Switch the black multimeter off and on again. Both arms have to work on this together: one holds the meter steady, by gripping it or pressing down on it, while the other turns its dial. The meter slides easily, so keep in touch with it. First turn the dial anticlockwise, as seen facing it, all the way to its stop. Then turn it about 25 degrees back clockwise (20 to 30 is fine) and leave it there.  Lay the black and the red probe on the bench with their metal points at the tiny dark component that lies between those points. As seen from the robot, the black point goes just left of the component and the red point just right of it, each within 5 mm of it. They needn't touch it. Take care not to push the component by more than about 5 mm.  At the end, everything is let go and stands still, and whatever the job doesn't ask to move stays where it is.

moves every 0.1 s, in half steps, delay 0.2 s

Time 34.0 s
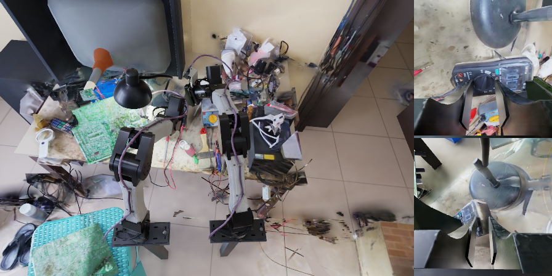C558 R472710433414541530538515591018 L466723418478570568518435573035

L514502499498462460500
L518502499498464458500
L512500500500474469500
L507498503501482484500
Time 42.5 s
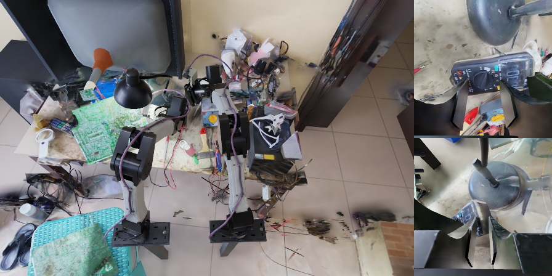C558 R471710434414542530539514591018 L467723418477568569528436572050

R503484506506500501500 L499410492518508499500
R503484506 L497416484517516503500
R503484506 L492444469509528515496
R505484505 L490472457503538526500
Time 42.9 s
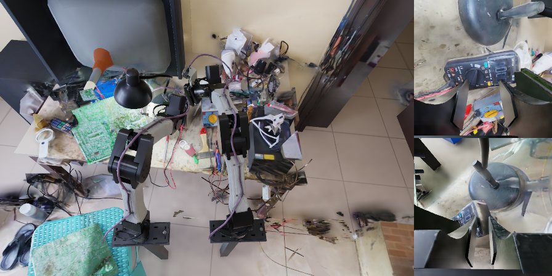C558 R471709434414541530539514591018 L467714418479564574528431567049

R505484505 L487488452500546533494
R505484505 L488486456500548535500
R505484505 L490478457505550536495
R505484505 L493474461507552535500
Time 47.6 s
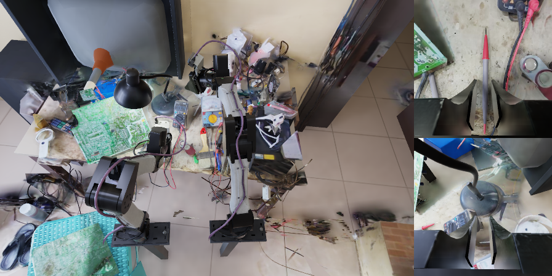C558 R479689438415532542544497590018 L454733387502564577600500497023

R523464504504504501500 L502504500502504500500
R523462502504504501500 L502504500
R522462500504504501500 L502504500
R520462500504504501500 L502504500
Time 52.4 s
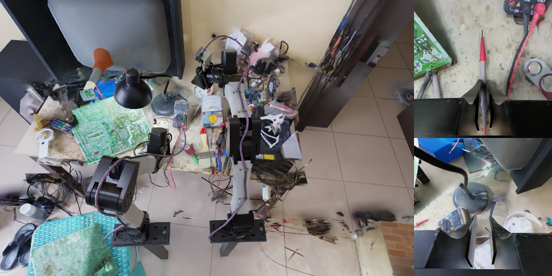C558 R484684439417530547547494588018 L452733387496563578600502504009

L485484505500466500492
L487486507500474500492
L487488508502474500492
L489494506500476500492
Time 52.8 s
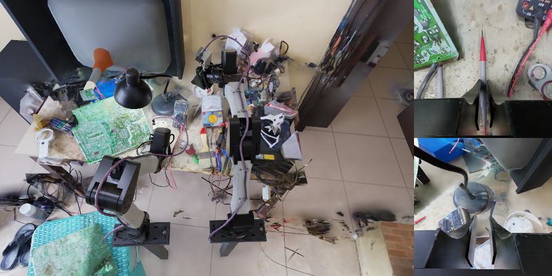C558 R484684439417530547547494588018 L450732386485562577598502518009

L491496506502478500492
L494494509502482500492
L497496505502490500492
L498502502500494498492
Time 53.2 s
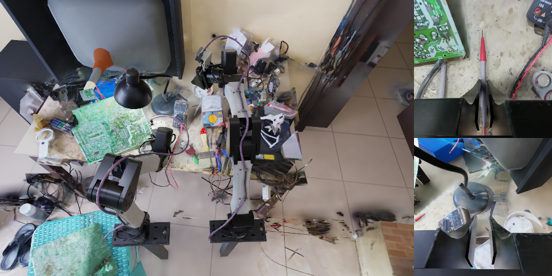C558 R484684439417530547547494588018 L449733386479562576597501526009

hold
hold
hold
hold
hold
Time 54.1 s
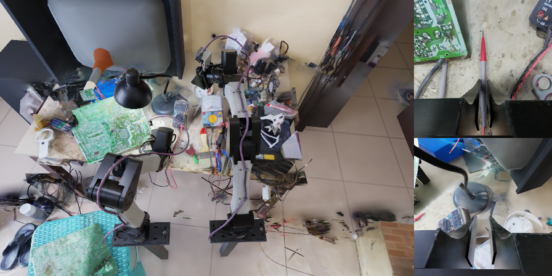C558 R484684439417530547547494588018 L449733386478562575596501528009

L495500497
L495500497
L495500497
L495500497
L495500497
L495500497
L497500496
L497500496
L495500497
L495500497
L495500497
L495500497
L493502497
L493500497
L493500497
L495500497
L495500497
L493502497
L493502497
L495500497
L495500497
L495500497
L495502497
L493500497
L495500497
L495500497
L493500497499498504492
L491500498
L491500498
L491500498
L491500498
L493500497
L493500497
L493500497
L493500497
L495500497
L495500497
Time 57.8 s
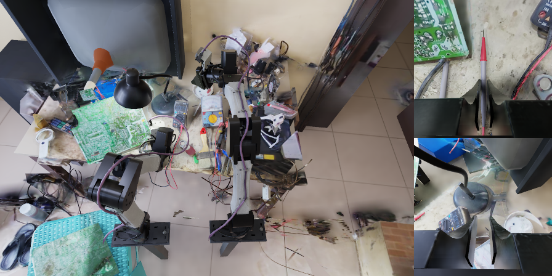C558 R484684439417530547547494588018 L448733386477562575596501529009

L495500497
L496500499
L498500498
hold
hold
L498502498498500500514
L498502498498500500513
L498502498498500500511
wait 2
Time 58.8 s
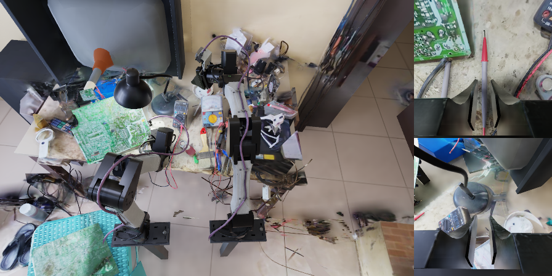C558 R484684439417530547547494588018 L448733386476562575596502529021

hold
L504498501
L504498501
L504498501
L504496501
L504496501
L504496501
L505496503
L505496503
L505496503
L506470509509502496500
L507444513519502494500
L499444504515506493500
L488452492511512494500
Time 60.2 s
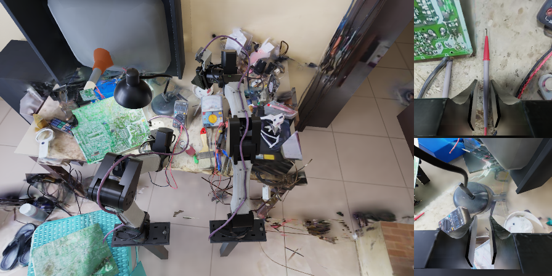C558 R484684439417530547547494588018 L448731386476561576595501530021

L467474476501518496500
L458496461492522500500
L466504462490522500500
L480500469492524500500
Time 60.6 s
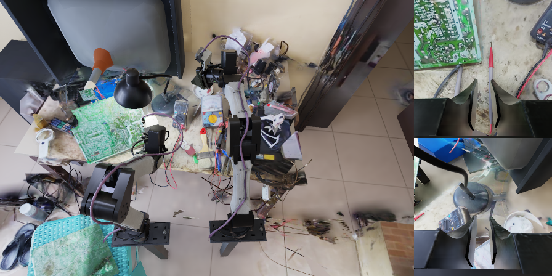C558 R484684439417530547547494588018 L441726385477559578596498529021

L489498474494526499500
L491498475494524499500
L496498478496522499500
L501500482496520499500
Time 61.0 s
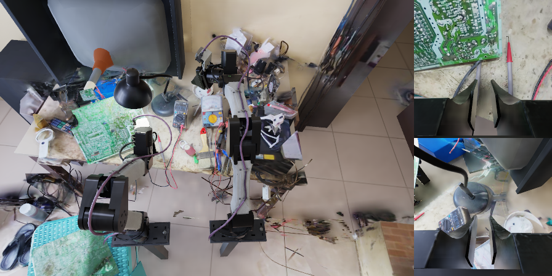C558 R484684439417530547547494588018 L435725382481561577597500524021

L501500484498518498500
L503500485498516498500
L507498495500510500500
L509498502500506500500
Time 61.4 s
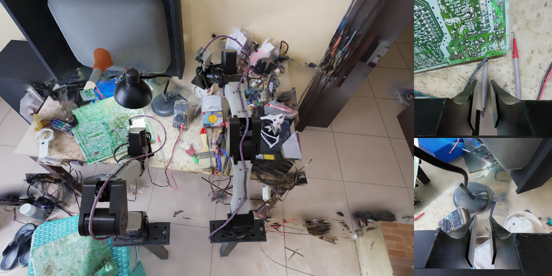C558 R484684439417530547547494588018 L432725380484563576598500520021

L509496506
L509496506
L510496508
L510494508
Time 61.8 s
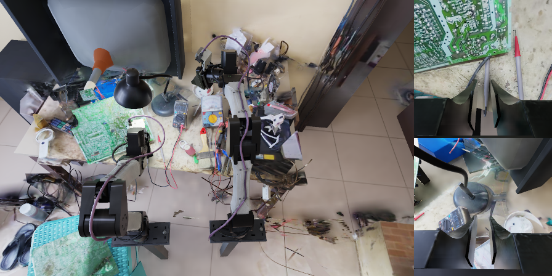C558 R484684439417530547547494588018 L432726380485564575598500520021

L508492509
L510490508504504499500
L510490508504504499500
L510490508504504499500
L508490509504504499500
L508490509504504499500
L508490509504504499500
L508492509504504499500
L508490509504504499500
L508492509504504499500
L510508510504506499500
L510520510504508499500
L510528512506510499500
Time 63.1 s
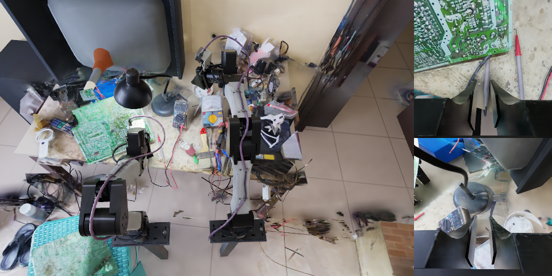C558 R484684439417530547547494588018 L432726380485565575598500520021

L510520510506508499500
L509520506506508499500
L509516504508506499500
L509516502506506499500
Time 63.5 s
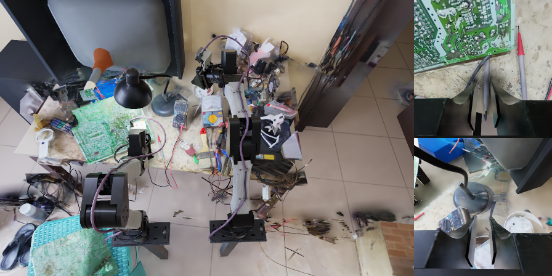C558 R484684439417530547547494588018 L432730381485565575598501519021

L508518500506506499500
L509516502506506499500
L508516500506506499500
L506508499506504499500
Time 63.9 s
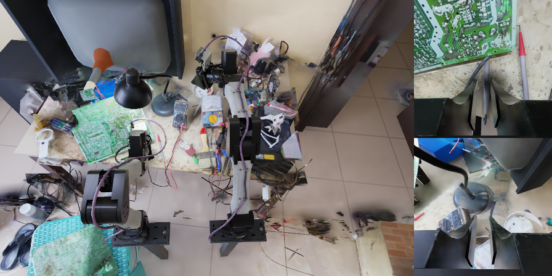C558 R484684439417530547547494588018 L432732381485565575598501519021

L506498497506504499500
L506496497504504499500
L506496497504504499500
L506496497504504499500
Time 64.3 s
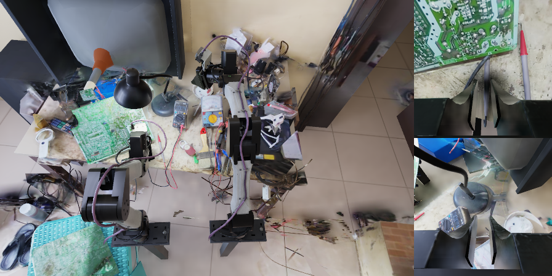C558 R484684439417530547547494588018 L432733381485565575598501519021

L506496497504504499500
L506496497504504499500
L506496497504504499500
L506496497504504499500
L506494499504504499500
L505494503
L503494504
L503496504
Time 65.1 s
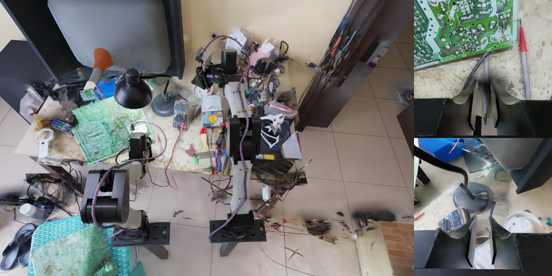C558 R484684439417530547547494588018 L433733380486564575598500518021

L501496504
L501496504
L501496504
L501496504
L501496504
L501496504
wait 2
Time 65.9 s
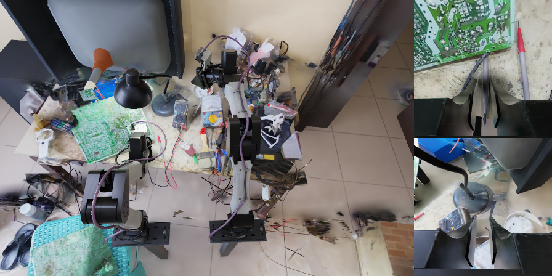C558 R484684439417530547547494588018 L433733380487564576599500517021

hold
hold
L500500500500500500479
L500500500500500500479
L500500500500500500491
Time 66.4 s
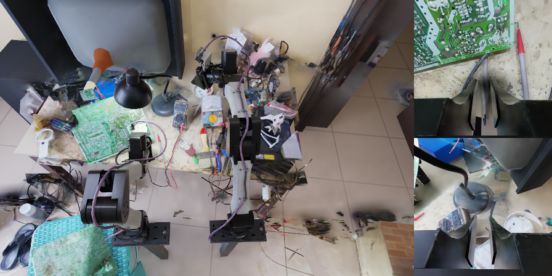C558 R484684439417530547547494588018 L433733380487563576599500517009

L500500500500500500492
L500500500500500500492
L500500500500500500492
L502498500
L502496502500504500492
L506494501496510501492
L511494502494514499492
L515492505494518499492
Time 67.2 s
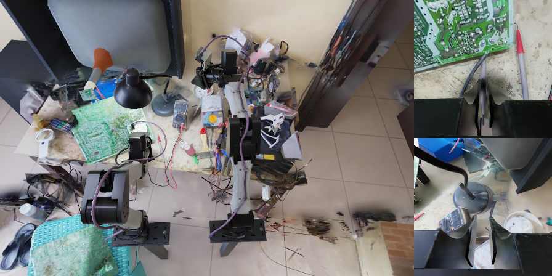C558 R484684439417530547547494588018 L434732380489563577599500514009

L518490509494522499492
L519490513494526499492
L518492511494526499492
L516496509492524500492
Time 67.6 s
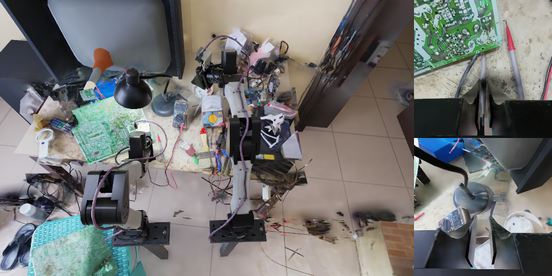C558 R484684439417530547547494588018 L437731382498564577600500503009

L515502505492522500492
L511506504492518500492
L507510503490514500492
L504514499492508500492
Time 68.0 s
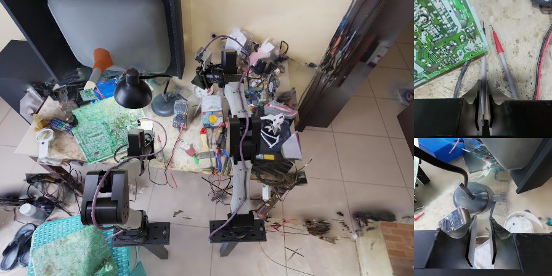C558 R484684439417530547547494588018 L439730383506564577600500493009

L502518498492504500492
L499516496494502499492
L497516496494502499492
L497516496494500499492
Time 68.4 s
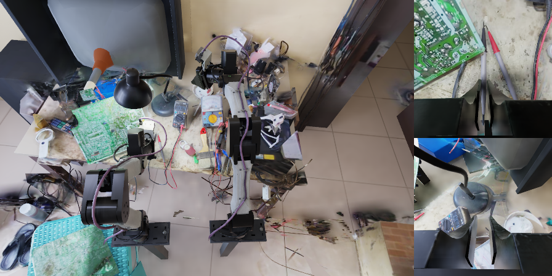C558 R484684439417530547547494588018 L440730383507564576600500490009

L497516496494500499492
L497516496492500500492
L497516496492500500492
L497516496494500499492
L497516496494500499492
L497516496494498499492
L497516496492498500492
L497516496492498500492
L497516496494498499492
L497516496494498499492
L497516496494498499492
L497516496492498500492
L497516496492498500492
L497514496494498499492
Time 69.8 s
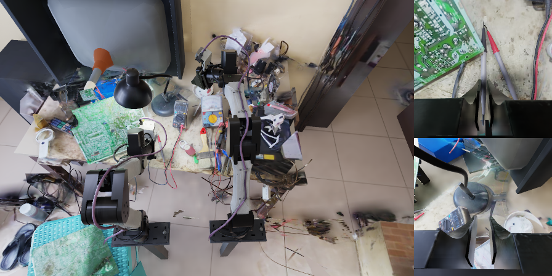C558 R484684439417530547547494588018 L440730383508565576599500490009

L498510498
L498510498
L498510498
L498510498
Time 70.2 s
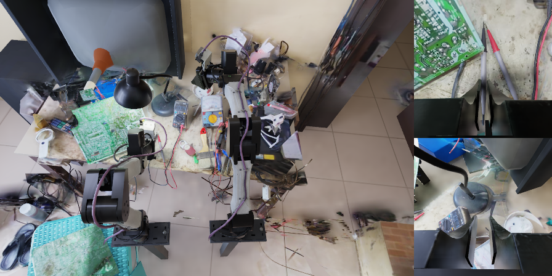C558 R484684439417530547547494588018 L440731383508565576599500490009

L498510498
L498508498
L498504500
hold
hold
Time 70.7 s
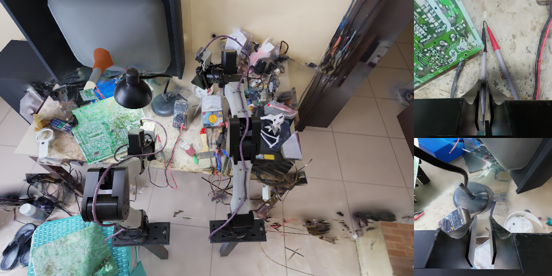C558 R484684439417530547547494588018 L440732382508566575599500490009

hold
hold
hold
hold
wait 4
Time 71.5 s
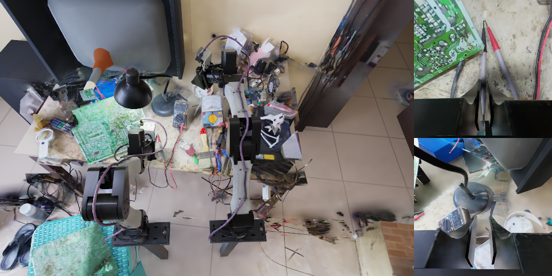C558 R484684439417530547547494588018 L440732382508567574599500490009

L496498499
L494498499502498500492
L494498499
hold
hold
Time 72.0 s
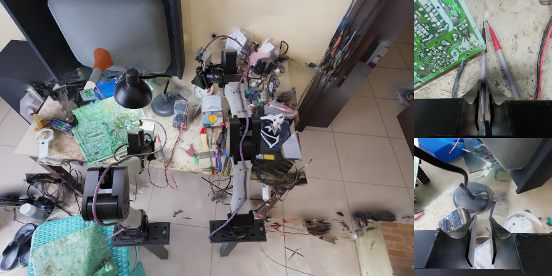C558 R484684439417530547547494588018 L439732382507567574600500491009

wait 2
L505498503
L509496504502504498492
L507496505
L507496505
L507496505
L507496505
L507496505
L507496505
L505496505
L503498506
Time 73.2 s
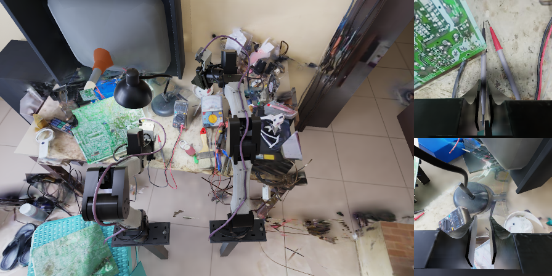C558 R484684439417530547547494588018 L439732382508566574600499490009

L503498504
L503498504
L503498504
hold
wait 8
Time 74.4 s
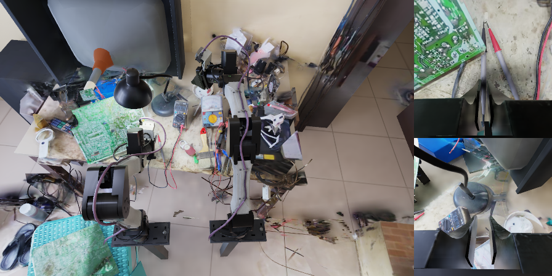C558 R484684439417530547547494588018 L439732383508566574599499490009

L500498500502500500514
L498498500502498500513
L498498500502498500511
hold
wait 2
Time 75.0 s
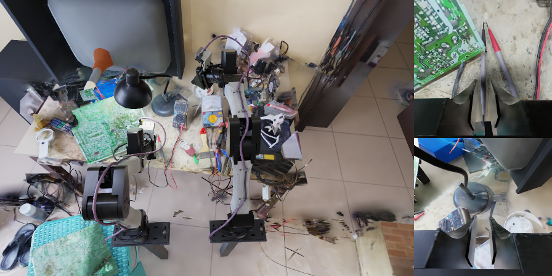C558 R484684439417530547547494588018 L439732383509566574599499490021

hold
hold
hold
hold
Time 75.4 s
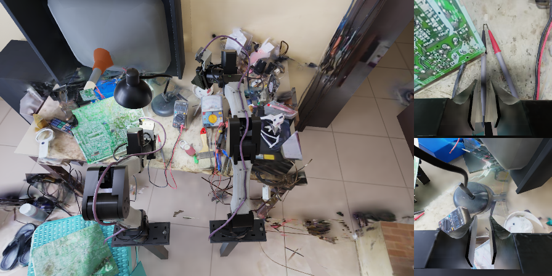C558 R484684439417530547547494588018 L439732383509566575599499490021

hold
L498476502508500500500
L500448508516500501500
L510436498521498502507
L522436486521494502506
L543442467516494499516
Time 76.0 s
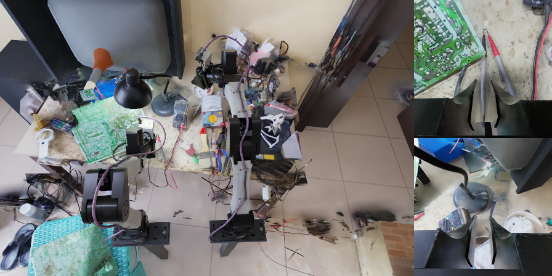C558 R484684439417530547547494588018 L440725385508560580599499490023

L555448455512496498512
L559438454514496497519
L555434457514494497512
L533470469502494500508
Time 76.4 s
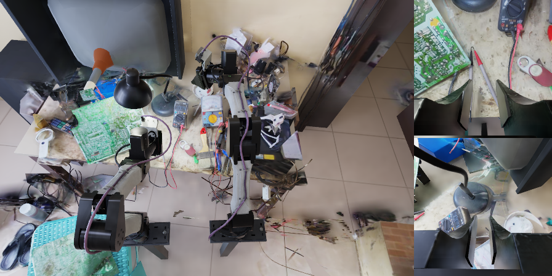C558 R484684439417530547547494588018 L450711382512546588599499487042

L507510482489494504500
L490528492485494505500
L489522496487494505500
L489510498493496503500
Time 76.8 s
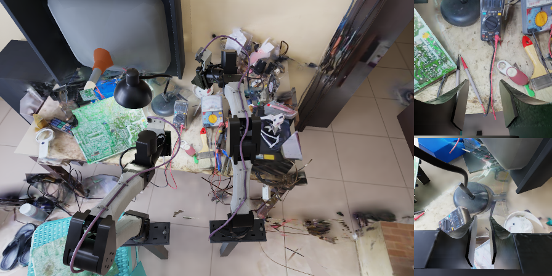C558 R484684439417530547547494588018 L456707379514544589599498485049

L490504500494496503500
L490504500494496503500
L492504500494496503500
L492504500494496503500
L492502500494496503500
L492502500494496503500
L492502500496496503500
L492502501496496503500
